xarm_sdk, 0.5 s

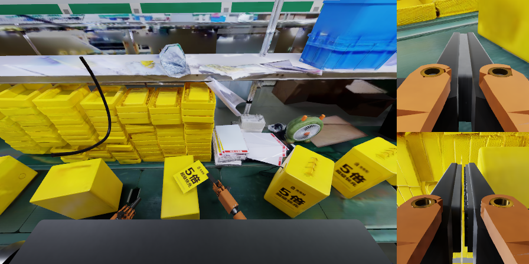R 397 -54 249, 85 52 0, 0 -1 -100, 1. L 326 352 95, 88 -43 -21, -44 -90 -1, 0. Base. Camera 54 0 921, 71 1 -70, 0 -100 -1
right.set_servo_cartesian([397.4, -53.6, 248.7, -90.3, -0.4, -58.4])
right.set_gripper_position(15)
left.set_servo_cartesian([325.9, 352.2, 94.7, -177.8, -77.7, -28.0])
left.set_gripper_position(0)
base.move(0.0, 0.0, 0.0)

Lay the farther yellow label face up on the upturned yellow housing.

right.set_servo_cartesian([393.2, -34.7, 243.7, -90.4, -0.1, -57.3])
right.set_gripper_position(0)
left.set_servo_cartesian([325.8, 352.2, 94.7, -177.6, -77.6, -28.2])
base.move(-0.1, -0.2, 0.0)
